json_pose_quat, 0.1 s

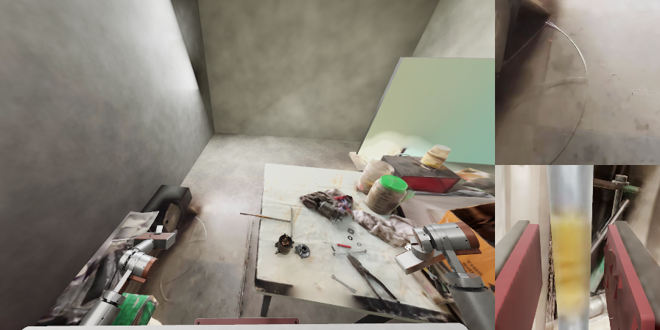R 336 -676 100, 9 -58 -81, 16 -79 59, 19. L 550 420 -15, 75 1 -66, -1 -100 -3, 84. Base. Camera 58 -2 801, 80 0 -61, -1 -100 0
{"right": {"position": [0.336, -0.676, 0.100], "rotation": [0.310, 0.947, 0.088, 0.017], "gripper": 0.019}, "left": {"position": [0.550, 0.420, -0.015], "rotation": [0.009, -0.911, 0.010, -0.413], "gripper": 0.084}, "base": [0.000, 0.000, 0.000]}

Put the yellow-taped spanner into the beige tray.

{"right": {"position": [0.317, -0.705, 0.097], "rotation": [0.364, 0.930, 0.047, 0.024], "gripper": 0.000}, "left": {"position": [0.550, 0.421, -0.015], "rotation": [0.009, -0.911, 0.010, -0.412]}}
